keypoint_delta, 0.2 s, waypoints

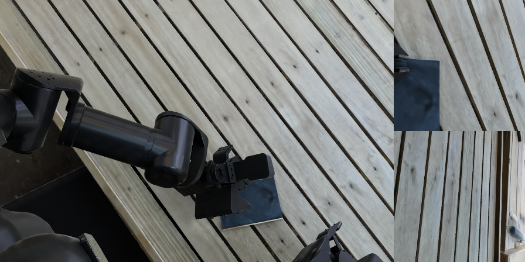R 333 1057 -47, 57 58 58, 70 3 -72, 105. L 114 1163 94, 53 84 11, 18 1 -98, 9. Camera 1185, 0 99 17, 100 0 0

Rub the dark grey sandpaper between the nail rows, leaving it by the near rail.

L479499527499500509501500492
